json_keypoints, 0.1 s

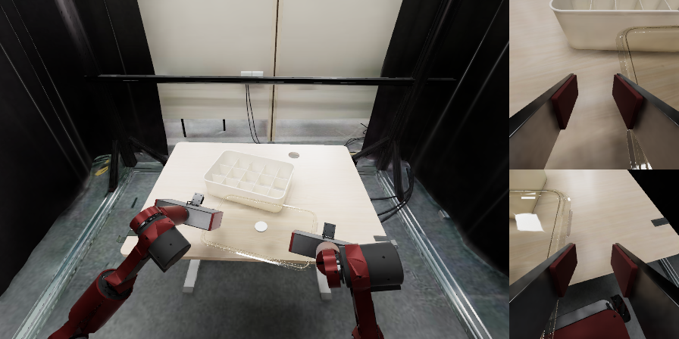R 474 -188 73, 65 -25 -72, -32 -95 3, 38. L 583 153 74, 69 -18 -70, -28 -96 -3, 38. Camera 92 2 636, 78 0 -63, 0 -100 0
{"right": {"points": [396.4, -158.5, 158.8, 483.7, -160.9, 71.6, 465.1, -215.6, 73.6]}, "left": {"points": [500.1, 174.5, 158.0, 574.4, 125.0, 72.8, 590.7, 180.5, 74.4]}}

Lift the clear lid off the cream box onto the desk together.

{"right": {"points": [396.1, -156.7, 133.3, 484.3, -155.9, 46.3, 464.8, -214.4, 47.8]}, "left": {"points": [498.6, 171.6, 130.6, 571.6, 118.7, 45.6, 589.2, 177.6, 46.3]}}
